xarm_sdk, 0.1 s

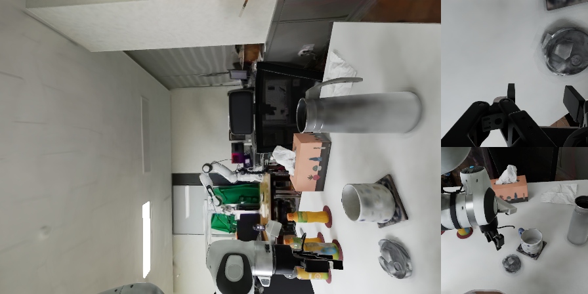R 413 -5 124, -3 1 -100, -63 -78 1, 54. Camera 102 -614 386, 81 58 7, 5 6 -100
arm.set_servo_cartesian([413.1, -5.1, 124.2, 179.2, 1.5, -38.8])
arm.set_gripper_position(548)

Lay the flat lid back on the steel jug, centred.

arm.set_servo_cartesian([407.1, -31.1, 105.4, 181.1, 1.5, -42.8])
arm.set_gripper_position(545)
